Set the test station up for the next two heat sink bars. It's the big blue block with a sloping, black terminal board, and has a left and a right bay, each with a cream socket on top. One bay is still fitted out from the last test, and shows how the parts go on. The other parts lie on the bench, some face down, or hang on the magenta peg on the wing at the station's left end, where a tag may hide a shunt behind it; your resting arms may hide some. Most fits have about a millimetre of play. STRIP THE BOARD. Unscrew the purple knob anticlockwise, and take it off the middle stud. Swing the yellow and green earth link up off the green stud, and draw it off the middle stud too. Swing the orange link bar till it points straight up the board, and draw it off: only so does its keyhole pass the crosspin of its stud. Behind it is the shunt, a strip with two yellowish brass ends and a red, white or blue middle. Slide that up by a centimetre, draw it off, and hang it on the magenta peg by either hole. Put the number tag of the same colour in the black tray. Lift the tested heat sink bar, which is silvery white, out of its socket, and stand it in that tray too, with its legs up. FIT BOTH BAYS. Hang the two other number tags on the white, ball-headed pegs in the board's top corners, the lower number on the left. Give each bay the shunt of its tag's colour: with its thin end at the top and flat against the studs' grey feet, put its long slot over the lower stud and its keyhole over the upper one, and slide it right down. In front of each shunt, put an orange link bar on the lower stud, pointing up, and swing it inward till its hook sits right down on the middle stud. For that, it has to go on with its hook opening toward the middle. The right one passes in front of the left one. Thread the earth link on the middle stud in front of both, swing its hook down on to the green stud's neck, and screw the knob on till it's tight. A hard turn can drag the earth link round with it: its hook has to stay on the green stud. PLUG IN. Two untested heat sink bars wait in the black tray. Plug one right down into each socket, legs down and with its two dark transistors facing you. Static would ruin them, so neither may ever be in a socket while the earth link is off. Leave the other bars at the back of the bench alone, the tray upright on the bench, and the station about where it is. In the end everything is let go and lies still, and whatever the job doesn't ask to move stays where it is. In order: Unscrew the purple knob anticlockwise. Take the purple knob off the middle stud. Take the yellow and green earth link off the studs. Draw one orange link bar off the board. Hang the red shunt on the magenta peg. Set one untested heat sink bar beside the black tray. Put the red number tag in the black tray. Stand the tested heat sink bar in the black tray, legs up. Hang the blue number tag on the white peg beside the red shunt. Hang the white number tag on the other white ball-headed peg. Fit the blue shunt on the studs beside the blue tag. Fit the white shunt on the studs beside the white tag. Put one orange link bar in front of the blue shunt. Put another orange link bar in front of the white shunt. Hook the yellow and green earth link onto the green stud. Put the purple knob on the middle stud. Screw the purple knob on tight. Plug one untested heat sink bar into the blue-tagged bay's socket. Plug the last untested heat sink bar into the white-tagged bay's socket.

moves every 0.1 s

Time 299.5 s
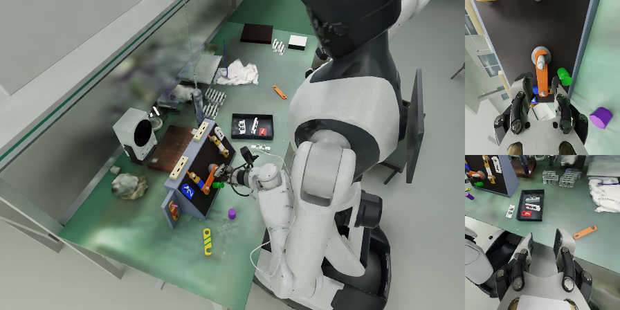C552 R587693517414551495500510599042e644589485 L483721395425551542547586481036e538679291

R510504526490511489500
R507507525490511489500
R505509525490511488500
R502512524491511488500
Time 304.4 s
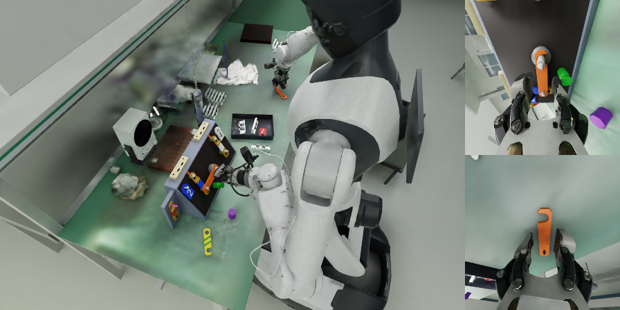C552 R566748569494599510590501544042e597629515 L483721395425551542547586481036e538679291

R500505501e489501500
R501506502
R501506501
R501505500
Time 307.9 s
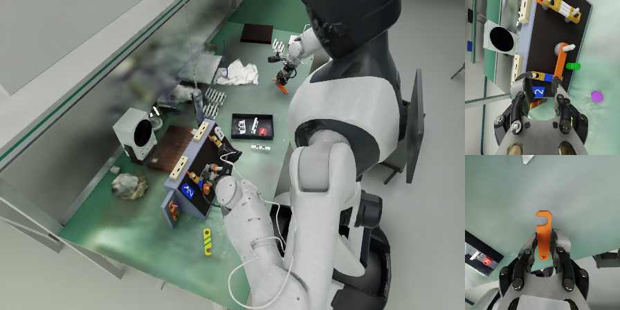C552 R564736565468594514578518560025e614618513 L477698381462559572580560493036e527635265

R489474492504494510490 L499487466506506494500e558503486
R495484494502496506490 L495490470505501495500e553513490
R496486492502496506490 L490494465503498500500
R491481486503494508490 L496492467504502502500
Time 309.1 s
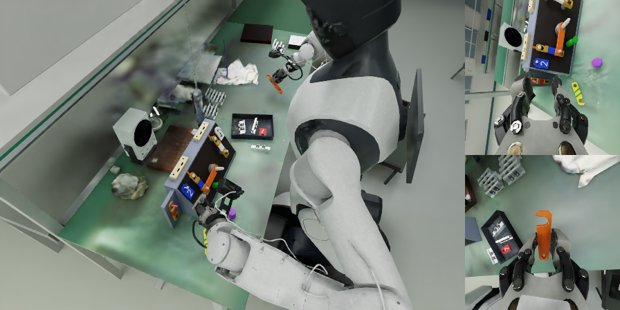C552 R551718546438577515556530578025e615599508 L475691350466549581574566491036e563635263

R482488469503495507490
R489493481502497504490
R490494481502498504490 Le504505502
R485491475504497505490 Le504505502
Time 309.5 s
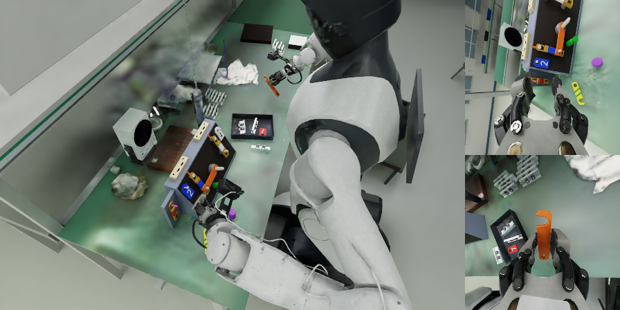C552 R545715537431571516550530581025e616597507 L475691350466549580574567491036e564636263

R482490467503496506490
R489493480502498504490e507501498
R489495480502498504490e508503499
R484493474503498505490
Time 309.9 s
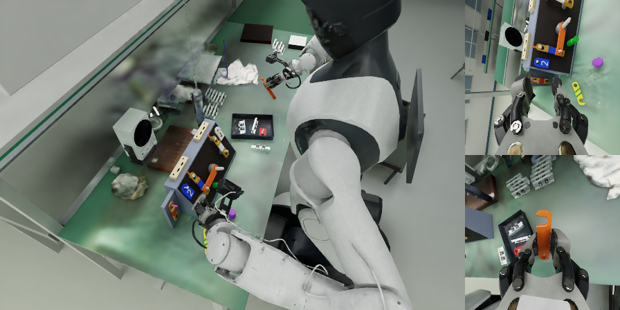C552 R540712527427566516545529584025e617597506 L475691350466548581574567491036e564636263

R481492466502497506490
R487494478501498504490
R488495479502498503490
R484494474504498504490
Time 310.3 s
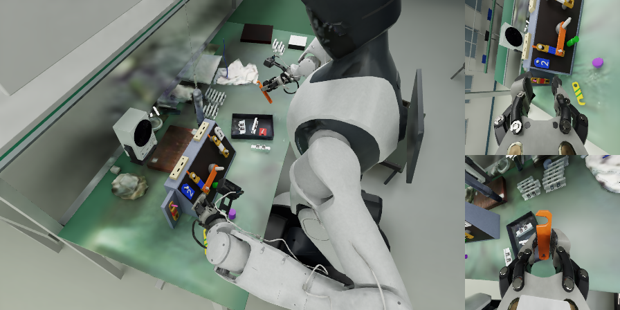C552 R534710517423561517541528587025e618599507 L475691350466548581574567491036e564637263

R480493465502497505490
R488496478501498503490
R488496479501498503490
R484495474503499504490
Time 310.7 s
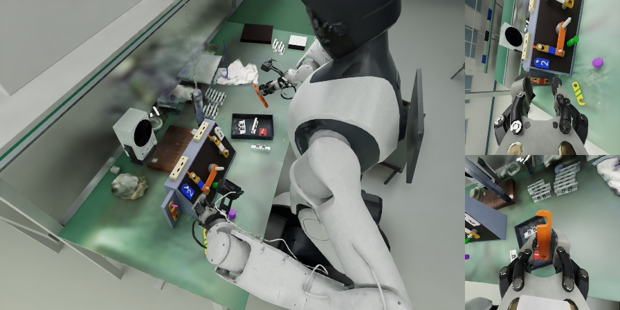C552 R529708508420557517538526589025e619603508 L475691350466548581574567491036e564637263

R481494465503498505490
R488496477501498503490
R488497478501499503490
R484496473503499503490
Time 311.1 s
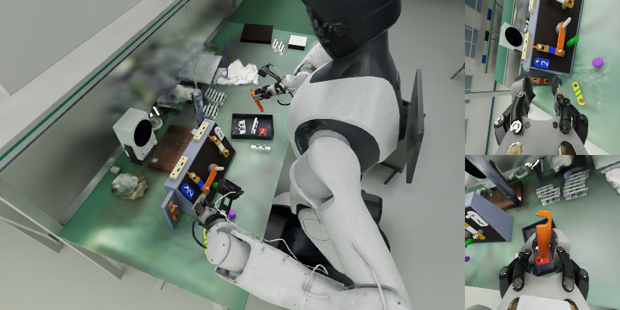C552 R523706498417553518535523591025e620611510 L475691350466548581574567491036e564637263

R481495464501498504490
R488497478
R489497478501500502490
R485497473504500502490
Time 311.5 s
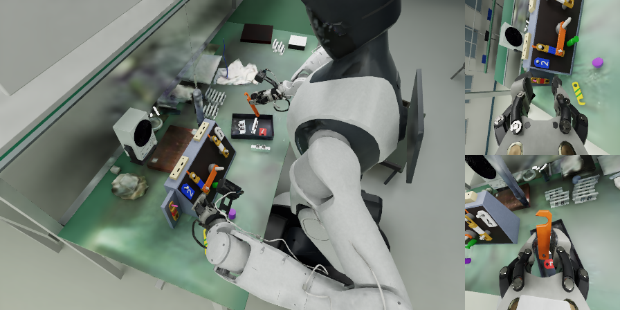C552 R517705488415550519533520592025e623625510 L475691350466548581574567491036e564637263

R481496464501499504490
R488497478500500503490
R488497479500500502490
R484497474503500502490
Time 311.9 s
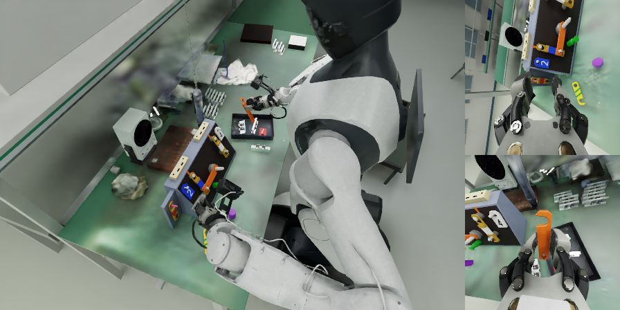C552 R512705477414547520532518593025e626645507 L475691350466548581574567491036e564637263

R481496466502500503490
R487497477
R487497478500500502490
R484498474503501502490
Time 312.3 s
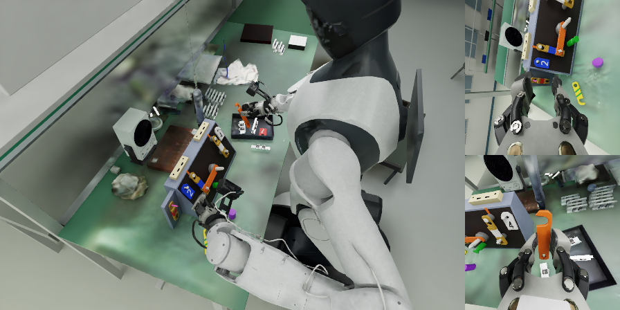C552 R506704467413544522532516594025e623662500 L475691350466548581574567491036e564637263

R481498466503500503490
R488499478
R490502479500501500490
R485501474503501500490
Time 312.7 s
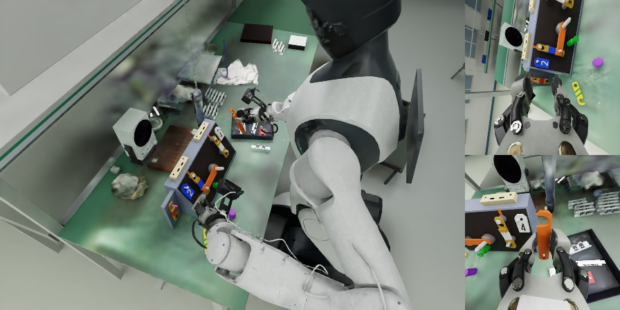C552 R501703459412541524531512594025e620676491 L475691350466548581574567491036e564637263

R483501467502501501490
R489502479
R488501479501500500490
R485500474504501500490e483523464
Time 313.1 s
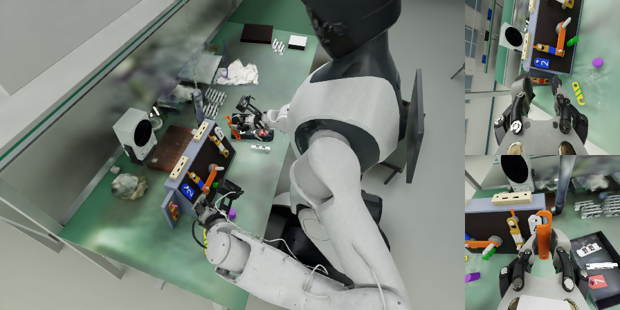C552 R495703448412539527532508594025e613688477 L475691350466548581574567491036e564637263

R484501468503501500490e483524458
R489502477
R491503482501501500490
R490500484503501500490e496510469
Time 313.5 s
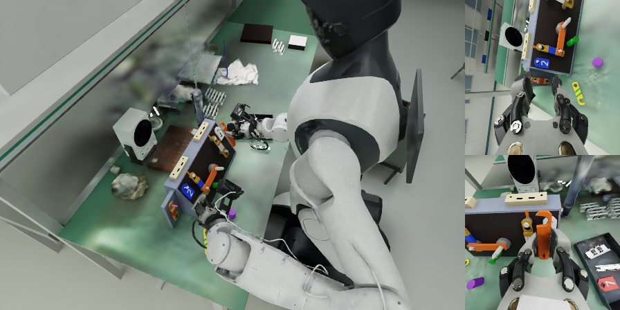C552 R490704439412538529533504594025e608694465 L475691350466548581574567491036e564637263

R491501483e500510464
R495503488500501499490
R496503491
R496502491501501500490e505503473
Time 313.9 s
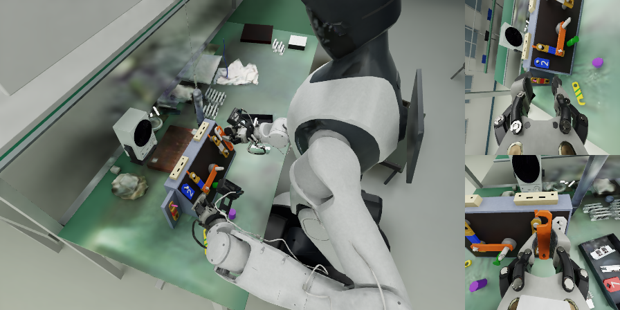C552 R487704434413538531534502594025e607697455 L475691350466548581574567491036e564637263

R496500493e508503469
R499503495
R498502496
R498500498e498501496 Le501501501
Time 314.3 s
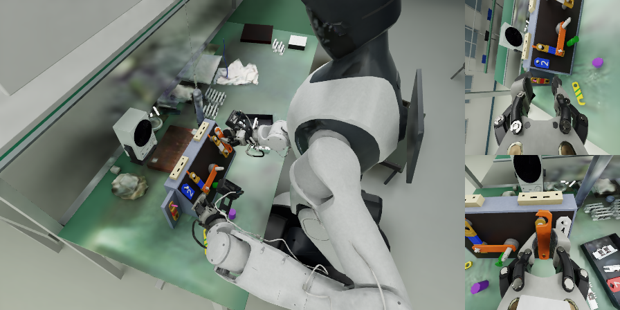C552 R486705432413538531535502594025e608698448 L475691350466549581574567491036e564637263

R498500497501500500490e497501496
R498499497e494501503 Le501501500
R498500496
R498499498
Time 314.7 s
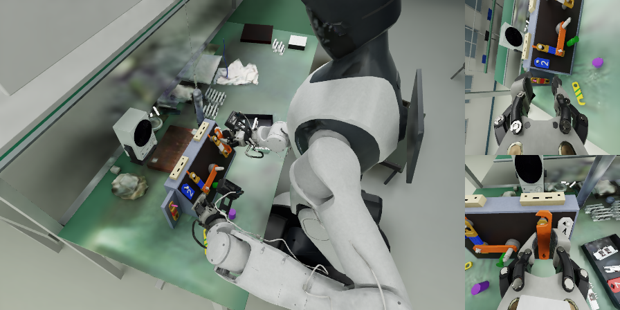C552 R486705431413538532535501594025e607698448 L475691350466548581574567491036e564637264

hold
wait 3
R500501500
R500502499501500499490
R499503499e502500494
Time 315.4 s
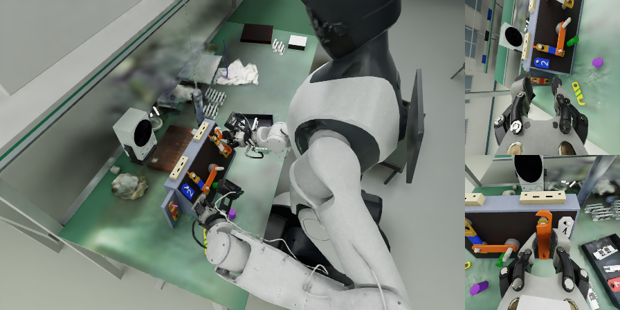C552 R485705430413538532535501594025e607698448 L475691350466548581574567491036e564637264

R499503498500499499490e503500494
R500502500
R499501501
Re504500494
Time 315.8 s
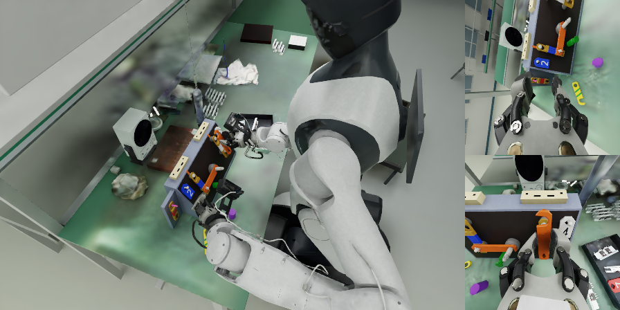C552 R485706430413539531534500594025e607698446 L475691350466548581574567491036e564637264

Re504500494
hold
hold
hold
R500501501
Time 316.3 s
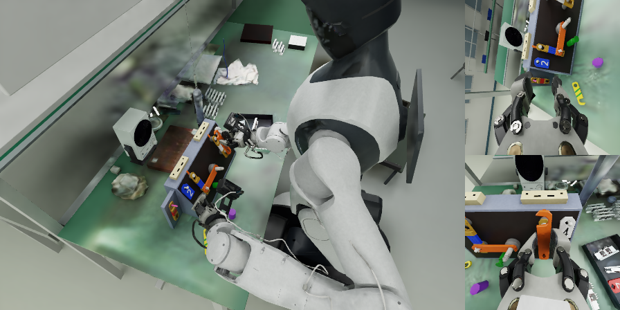C552 R485706430413539531534500594025e608698445 L475691350466548581574567491036e564637264

R500502501499499500490
R499503500
R498501501e506499489
R498501501e505499488
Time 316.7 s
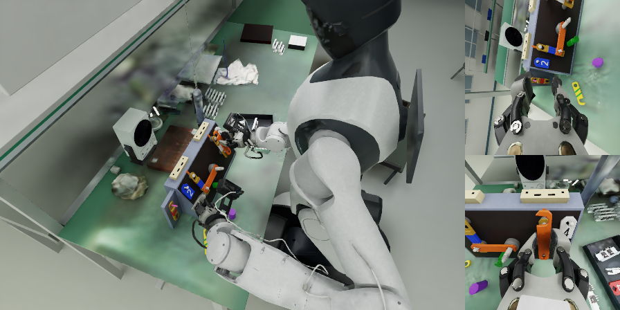C552 R484707430413540530533501594025e609698444 L475691350466548581574567491036e564637264

R499501501
R498501501
R497501501e503499490
R497500501e504499487
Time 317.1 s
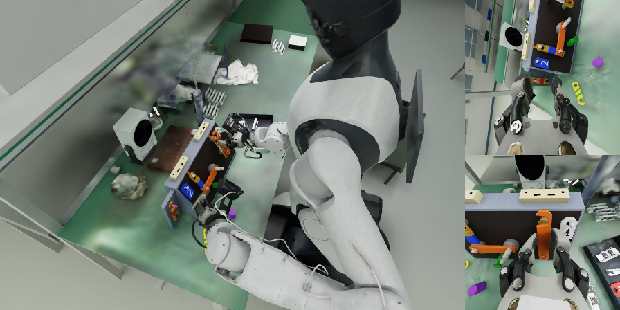C552 R484708431413540530533501594025e610698441 L475691350466548581574567491036e564637264

R498500501
R498501500
R498501500
R497500501
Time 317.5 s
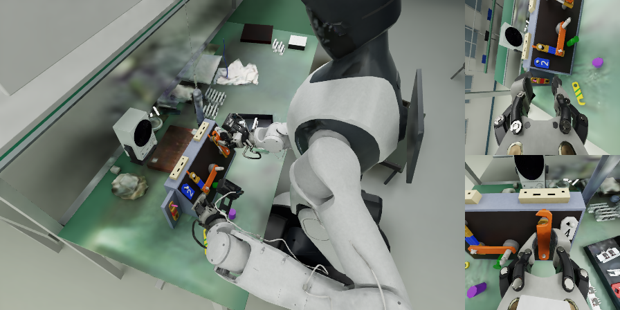C552 R483708431413540530533501594025e610698439 L475691350466548581574567491036e564637264

R497500501
R497500501e502499491
R497501501e503499488
R498501501
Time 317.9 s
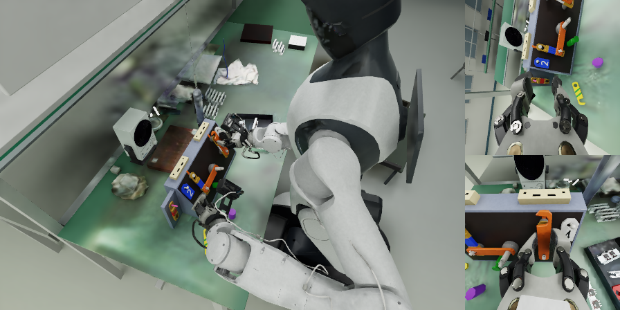C552 R482709431413540530533501594025e610697437 L475691350466548581574567491036e564637264

hold
hold
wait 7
R499500498503498500490
R499500496506496500490
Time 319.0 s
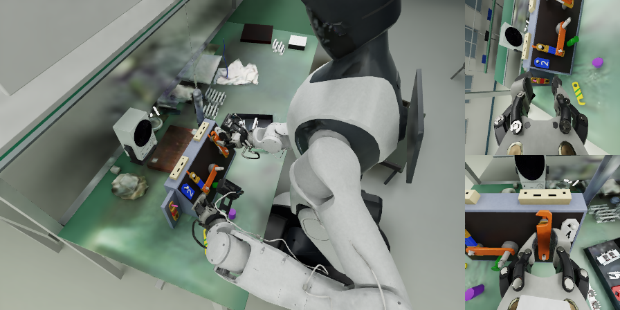C552 R482709431413539530532499595025e610697437 L475691350466548581574567491036e564637264

R498500494508495498490
R498500493509494497490
R497500492511493496490
R497501491512492496490
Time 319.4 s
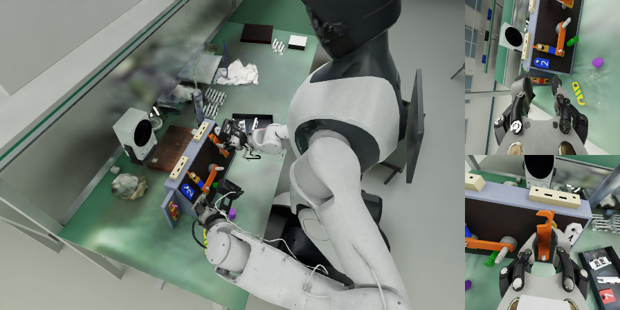C552 R481709428412539527523484596025e608698440 L475691350466548581574567491036e564637264

R498500494508495498490
R498501494508495497490
R498502492511493496490
R498501494508495497490
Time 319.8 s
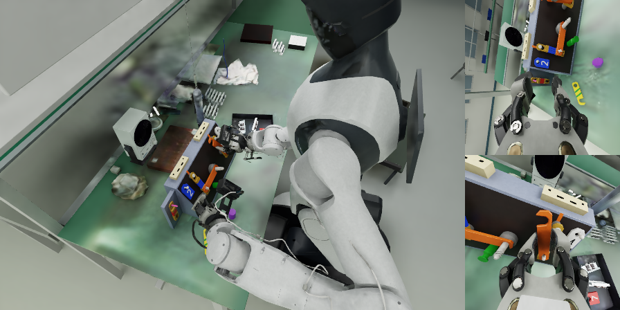C552 R480709425412540525514472595025e606698442 L475691350466548581574567491036e564637264

R499502494508495497490
R499503492511493496490
R499502494508495498490
R499502494508495498490
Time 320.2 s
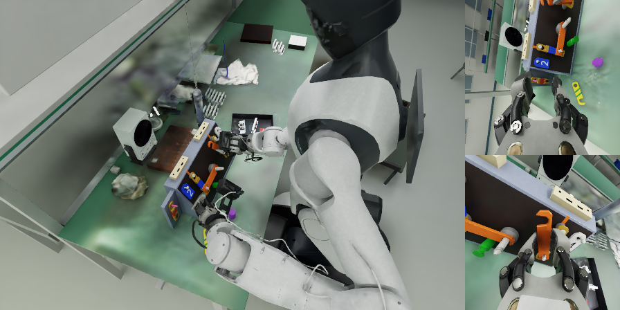C552 R480710423412541523505459591025e604698444 L475691350466548581574567491036e564637264

R499503492511493496490
R499502494508495497490
R500502494508495497490
R500504492511493496490
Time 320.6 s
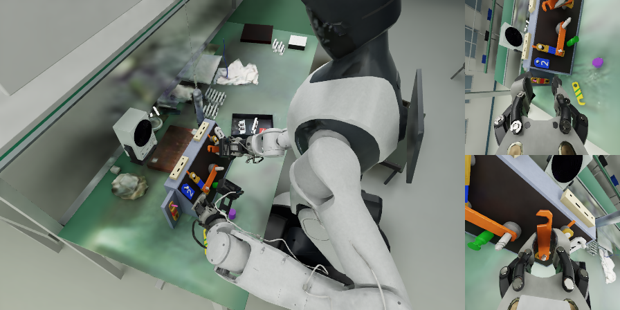C552 R480712420412542522496448585025e602698446 L475691350466548581574567491036e564637264

R500503495508495498490
R500503495508495498490
R500504493511493496490
R500503495508495497490
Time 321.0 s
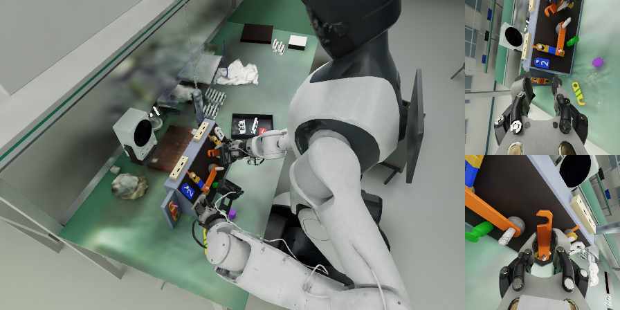C552 R480714418412544520485436576025e600698448 L475691350466548581574567491036e564637264

R500503495508495498490
R501505493511493497490
R501503495508495497490
R501504495508495497490
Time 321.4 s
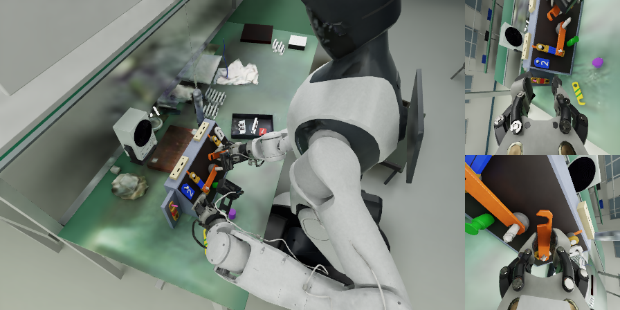C552 R480715416413545519477428566025e598698450 L475691350466548581574567491036e564637264

R502506494511493496490
R501504495508495498490
R501503496507495498490
R502505496509494497490
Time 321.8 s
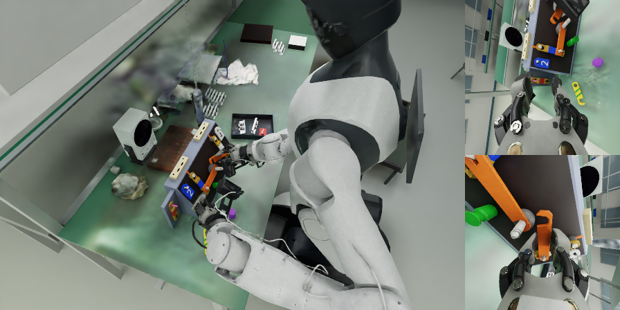C552 R481717414413547518470423556025e596698451 L475691350466548581574567491036e564637264

R502504496508495497490
R502505496508495497490
R502505496509494497490
R502505496509494497490
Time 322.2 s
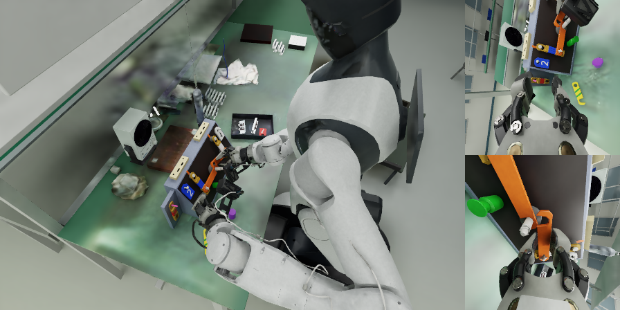C552 R482720413415549517461418541025e595698453 L475691350466548581574567491036e564637264

R501503498505497499490
R500500499
hold
hold
R501501498502497500490
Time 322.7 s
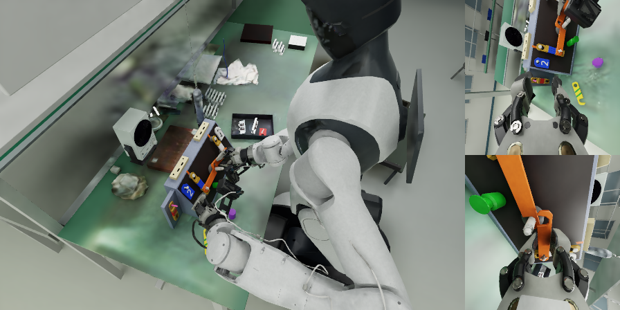C552 R482720412415549517459417537025e594698454 L475691350466548581574567491036e564637264

R503502497504494500490
R503504497506493499490
R503505497508494497490
R502504497507496497490
